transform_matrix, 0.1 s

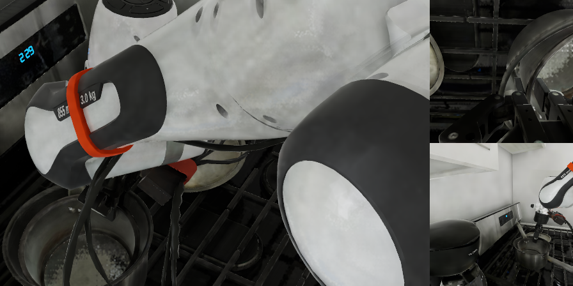R 598 -153 129, 20 5 -98, -21 98 0, 20. Camera 117 216 801, 46 -56 -68, -77 -63 0
matrix: -0.958 -0.211 0.196 0.598 -0.206 0.978 0.046 -0.153 -0.202 0.003 -0.979 0.129; gripper: 0.020

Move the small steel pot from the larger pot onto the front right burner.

matrix: -0.956 -0.213 0.202 0.599 -0.207 0.977 0.047 -0.150 -0.208 0.003 -0.978 0.121; gripper: 0.019
